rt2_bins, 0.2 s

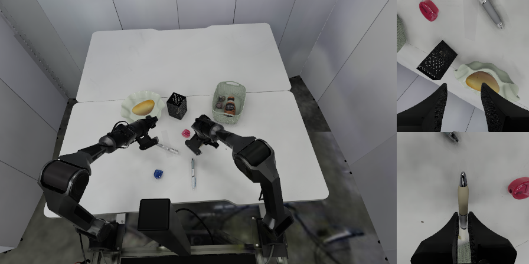R 376 -82 59, 24 -8 -97, 69 71 12, 10. L 421 163 141, 68 -20 -70, -21 87 -45, 46. Camera -124 -49 963, 52 0 -86, -2 -100 -1

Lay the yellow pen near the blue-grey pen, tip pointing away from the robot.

0 122 125 130 133 133 100 255 128 125 124 132 133 127 135
